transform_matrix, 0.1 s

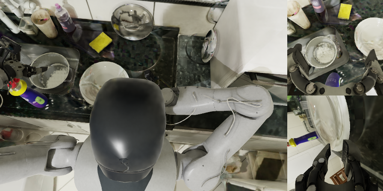R 320 48 78, 28 76 -58, -20 -55 -81, 24. L 361 441 267, 75 -30 -59, -40 -92 -4, 120. Camera 18 -44 1008, 30 2 -95, 10 -100 1
right matrix: 0.939 -0.197 0.281 0.320 -0.343 -0.546 0.764 0.048 0.003 -0.814 -0.581 0.078; gripper: 0.024
left matrix: 0.524 -0.401 0.752 0.361 -0.266 -0.915 -0.303 0.441 0.809 -0.042 -0.586 0.267; gripper: 0.120

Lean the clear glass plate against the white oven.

right matrix: 0.940 -0.198 0.279 0.322 -0.342 -0.545 0.765 0.057 0.001 -0.815 -0.580 0.069
left matrix: 0.525 -0.401 0.751 0.361 -0.266 -0.915 -0.302 0.441 0.809 -0.041 -0.587 0.267
